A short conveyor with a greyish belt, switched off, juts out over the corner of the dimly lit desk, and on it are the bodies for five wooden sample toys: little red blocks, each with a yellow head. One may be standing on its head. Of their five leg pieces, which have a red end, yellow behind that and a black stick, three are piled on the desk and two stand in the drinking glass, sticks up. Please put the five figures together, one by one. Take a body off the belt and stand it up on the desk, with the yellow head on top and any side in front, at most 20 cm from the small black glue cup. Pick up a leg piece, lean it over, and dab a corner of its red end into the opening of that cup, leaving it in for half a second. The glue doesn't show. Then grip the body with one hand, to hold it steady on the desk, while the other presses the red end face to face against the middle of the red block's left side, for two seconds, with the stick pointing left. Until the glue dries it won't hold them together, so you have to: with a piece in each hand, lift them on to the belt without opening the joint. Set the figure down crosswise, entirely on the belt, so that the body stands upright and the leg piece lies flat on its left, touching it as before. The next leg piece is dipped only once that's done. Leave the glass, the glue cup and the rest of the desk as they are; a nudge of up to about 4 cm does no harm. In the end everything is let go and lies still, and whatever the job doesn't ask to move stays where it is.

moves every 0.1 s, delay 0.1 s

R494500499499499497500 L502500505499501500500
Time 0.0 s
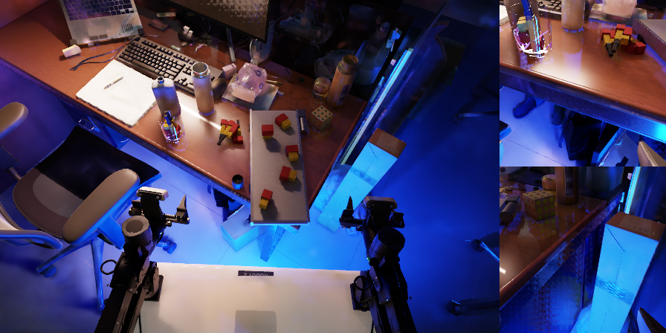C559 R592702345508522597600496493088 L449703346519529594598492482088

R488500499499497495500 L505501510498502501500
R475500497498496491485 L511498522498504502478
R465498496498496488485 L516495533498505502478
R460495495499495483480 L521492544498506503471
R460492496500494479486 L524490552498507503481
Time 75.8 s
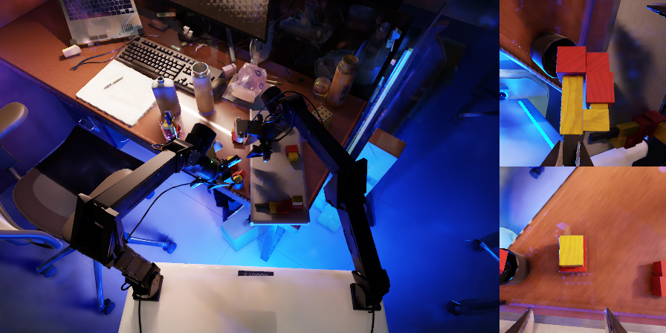C559 R504705386443582494490500599046 L494702355553584511581446524011

L500505500
L500502500
L500502499
L500502499
L499502499
L499499499
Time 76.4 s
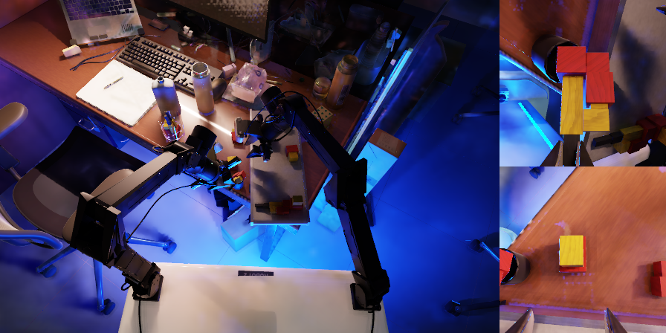C559 R504705386443582494490500599046 L494704355553584511581446523011

L500496499
R500501500 L499490499501502500490
R499502500 L498483499
R494508499 L490487498507509500490
R490514498 L481495497513516500490
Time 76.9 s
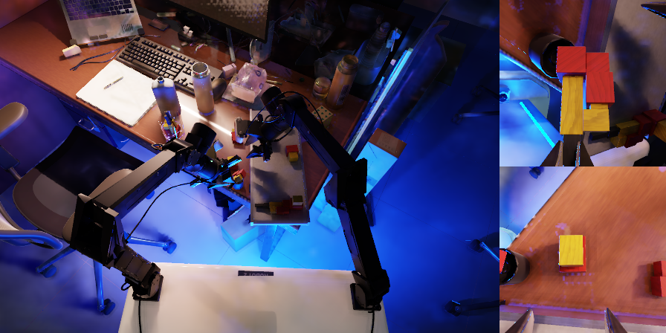C559 R504705386443582494490500600046 L493700355553584511581445520011

R483521496 L472508499520526501490
R479526496 L469515501525533501490
R479528497 L469517507529536500490
R480530498 L472515511530538500491
R484526499 L475515518531539500490
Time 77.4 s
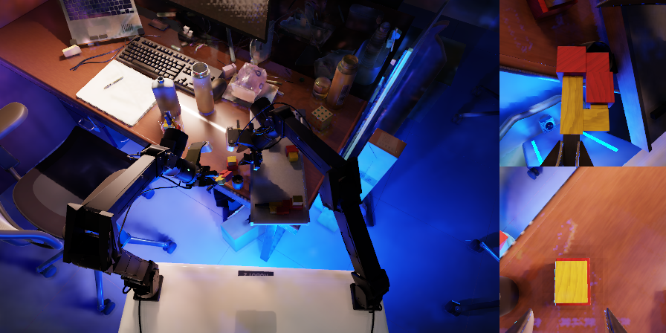C559 R496715385443582494490500599046 L478706357558580515579448468010

R486523499 L477517521531539500491
R490517499 L479517527531539499490
R493512499 L481514532531539499490
R496508499 L486513534529537499491
R498506499 L490513534527535499491
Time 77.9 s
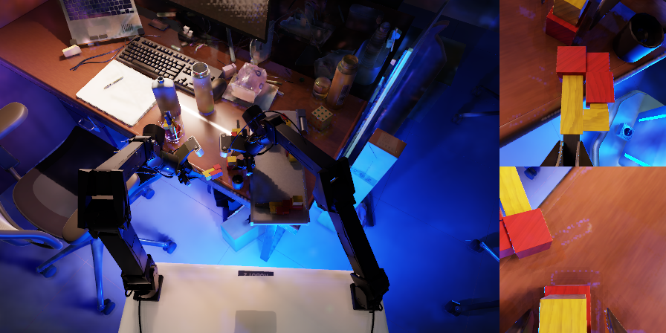C559 R492722385443582495490499600046 L466717372566574513543476413010

R499505499 L499510525521527498491
R499505499 L506506516514519497491
R499505499 L510500507507510497490
R499505499 L512498502502504497490
R499503499499499499470 L509496500500501497490
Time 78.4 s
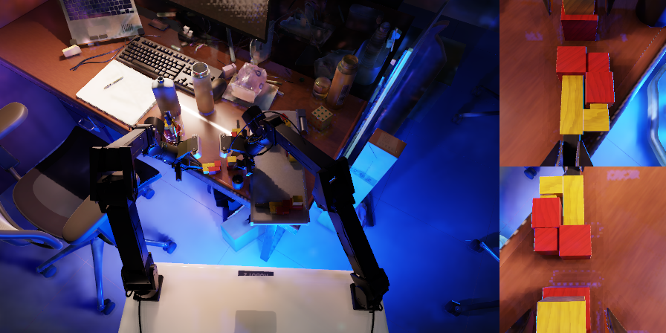C559 R491722385443582494490500600046 L465722382569571509512500401011

R499501499500499500470 L505496499500500497490
R500501498500499500483 L503496499499500497490
R500501499500500500489 L503496498499500497490
R500501499499500500489 L503496498499500497490
R500501499499500500489 L503497498499500497490
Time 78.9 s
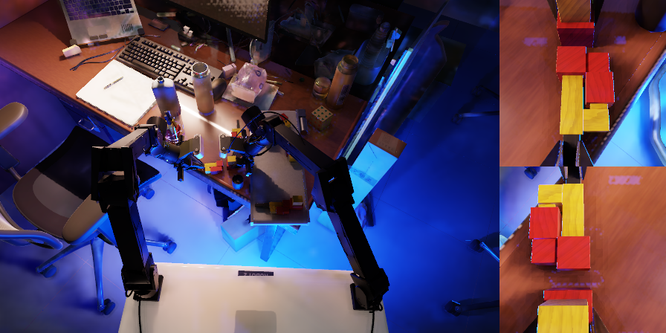C559 R491723385443582494490500599028 L466722382570571509511501401011

L503497498499500497490
L502498498
hold
hold
hold
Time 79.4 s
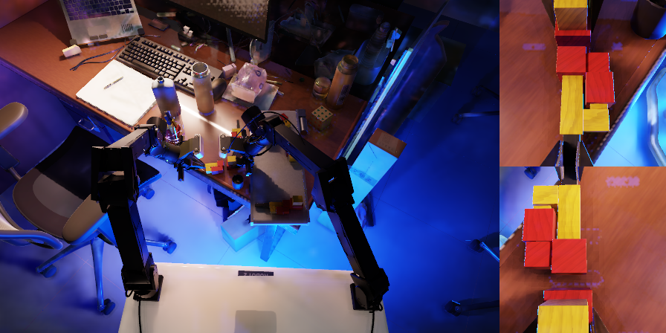C559 R491723385443582494490500599028 L467721382572569508511500401011

hold
L501501502499500501490
L505502503
L509503504
L511504504
L508503504500500502490
L506502503
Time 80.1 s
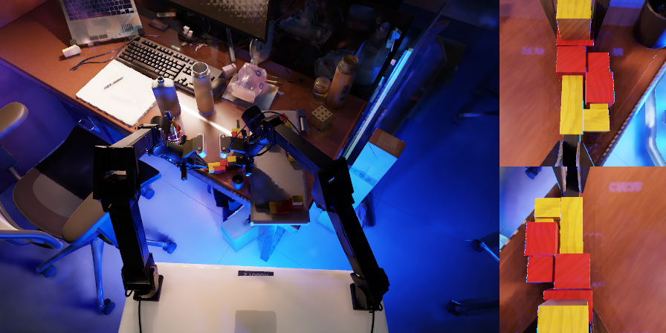C559 R491723385443582494490500599028 L469722382571570507512498401011

L506501503
L506501503
L506501503
L506500502
L506500502
L506500502
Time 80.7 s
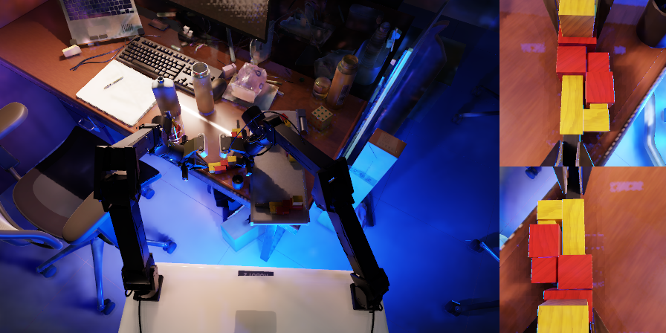C559 R491723385443582494490500599028 L469722383570571507513497401011

L506500502
L500500500500500500490
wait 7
L501500500
L502500500
L502500500
L502500500
L502500500
L502500501
L502500501
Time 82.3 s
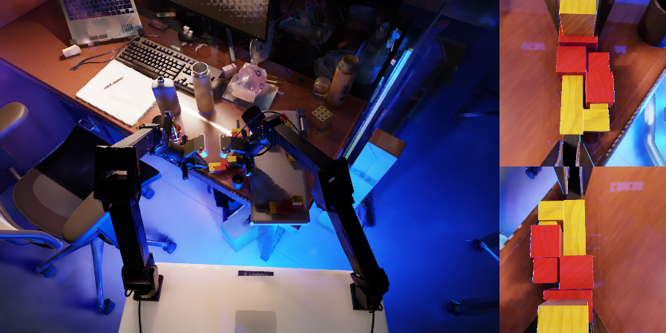C559 R491723385443582494490500599028 L470722383570571507513497401011

L502500500
L502500500
L502500500
L502500501
L502500501
L502500500
L502500500
L502500501
L502500500
L502500500
L502499501
R500498500 L502498501
R500496500 L502497500
R500496500 L502498500
R500497500 L502498500
R499497500 L502498501
R499497500 L502498500
R499497500 L502498500
R500497500 L502498500
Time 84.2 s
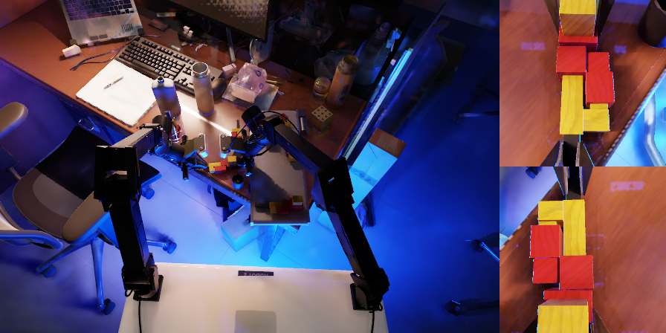C559 R491723385443582494490501599028 L470722383570571507513497401011

R499497500 L502498500
R499497500 L502498500
R499497500 L501498500
R498497500 L501498501
R498497500
R498498500
R498498500
R498498500
R498498500
R499498500
R499497499 L501497499
R500496498 L501496498
R501491498500500500490 L502492497499500499490
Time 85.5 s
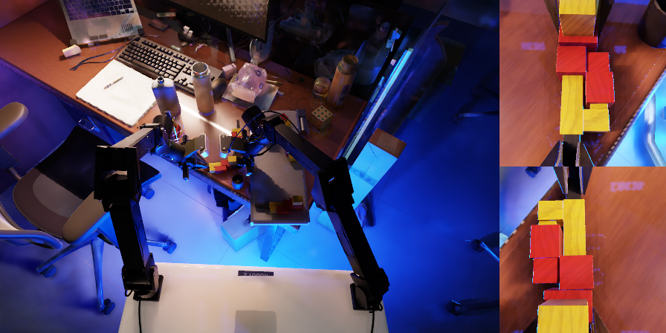C559 R492722384444582494490501600028 L470722383569572507513498401011

R502488497 L502489497
R504484497 L504485496
R505480497 L506481496498500499490
R509478495 L510479495
R513477494 L514478495
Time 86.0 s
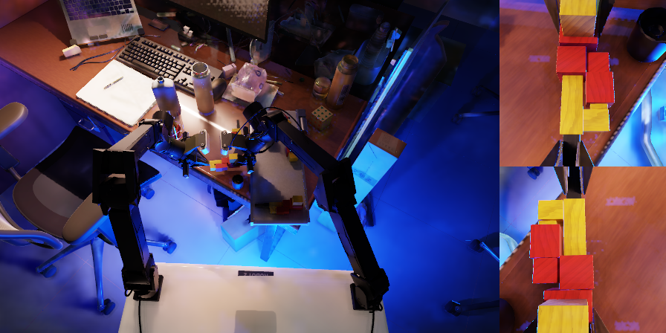C559 R493716383444582494491501600028 L471716382569572506513497401011

R517478492501500501490 L519479493
R520480491 L522481492
R522482489501500501490 L525484492500500499490
R524485488 L526486491
R526487487 L528489491
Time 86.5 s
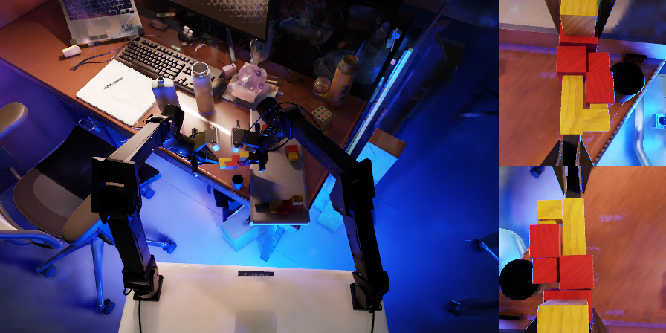C559 R503707379444583495493501600028 L481707377569572505511496401011

R526489486501500502490 L529491491502499499490
R526492486 L529493491
R526493486 L529494492
R527495486 L530496493502500499490
R527496485 L530497493
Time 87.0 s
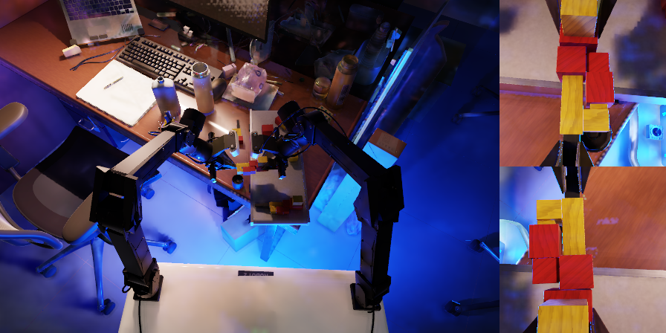C559 R517703372445583497494500600028 L495703370569572505510496401011

R526498485500499503490 L530498493
R526499485 L530500493502499499490
R526502486500500503490 L530502494503500499490
R525503487 L530503494503500499490
R524506489500500503490 L528505495503500499490
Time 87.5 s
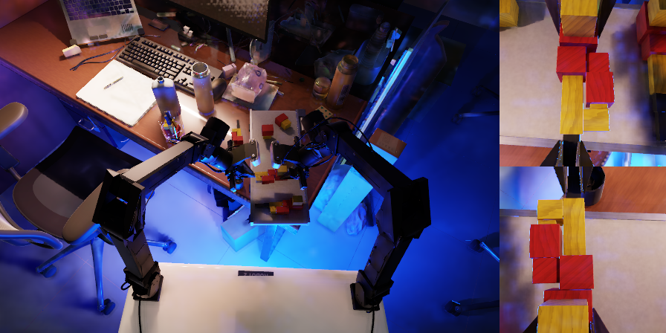C559 R531704364444583498495500600028 L510704363569572503508496400011

R522507490500501502490 L527507496503501498490
R518510492 L523510497503502498490
R515512495501501502490 L519512498503502498490
R509511498501501502490 L513512500502501498490
R505510500 L509511501
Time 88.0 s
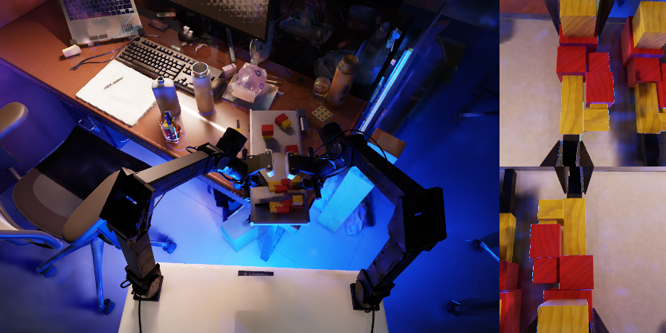C559 R541709359444583498497500600028 L519709358569572501505497400011

R502507501500501502490 L505509503
R501505501 L504507503502501499490
R500503501 L503505503
R500502500 L502504502
L502502503
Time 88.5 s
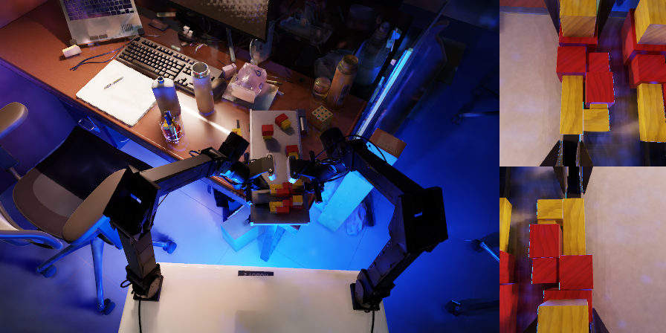C559 R542713358444583499498500600028 L520712358569572501505496400011

L502501503
L502501503
L502501503
L502501503
L501501503
hold
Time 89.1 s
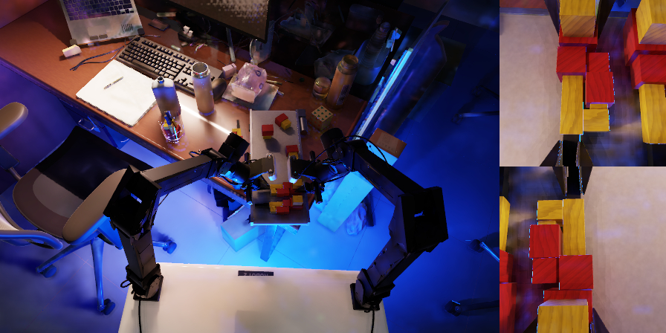C559 R542713358443582499499500600028 L520712358570571502505497400011

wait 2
R499499499 L499500501
R501499499 L498501501
R502499499499500500514 L497501501500500500514
R504500499499500500511 L495501501499500500511
R507501499499500498507 L493503502499499502508
